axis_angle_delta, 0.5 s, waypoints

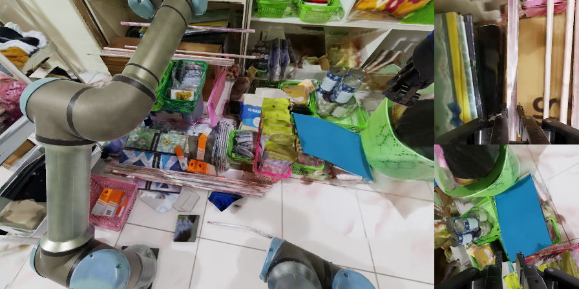R 391 -338 485, 43 -26 -87, -74 45 -50, 20. L 912 220 354, 46 -6 -89, -88 10 -46, 13. Camera 77 0 750, 51 6 -86, 7 -100 -3

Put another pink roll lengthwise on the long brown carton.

right position: 0.0 0.0 0.0; rotation: -0.52 -0.80 -0.29 0.1; gripper: 2.0
left position: 0.1 0.0 -3.6; rotation: 0.17 0.99 0.00 3.8; gripper: 0.3
